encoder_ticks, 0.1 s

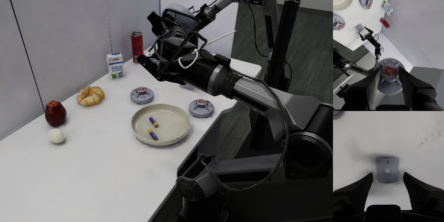R joints 8 111 -63 -2 46 -90, 333 -256 35, 1 0 -100, 99 17 1, 75. L joints -5 41 -43 -76 52 -57, 186 119 395, 54 -83 -13, 65 31 70, 43. Camera -159 683 651, 43 -67 -60, -84 -54 -1
2138,3314,1334,2024,2573,1028,75,1987,2515,1564,1180,2644,1402,43

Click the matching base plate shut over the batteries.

2138,3324,1337,2022,2564,1032,76,1987,2515,1564,1180,2644,1402,20
